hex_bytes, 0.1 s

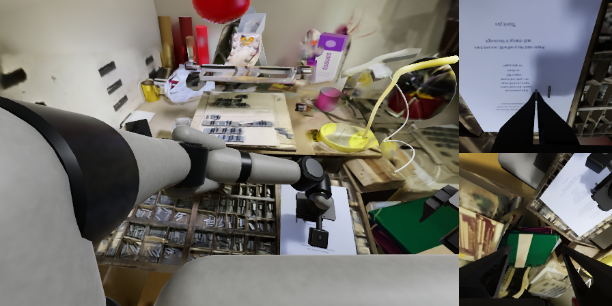R 425 400 157, 1 100 0, -49 0 87, 89. L 235 598 298, -2 99 11, -98 -4 18, 3. Base. Camera 522, 0 72 69, 100 0 0

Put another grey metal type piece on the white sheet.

80080080080080080001D800800800800800800CEE800800800
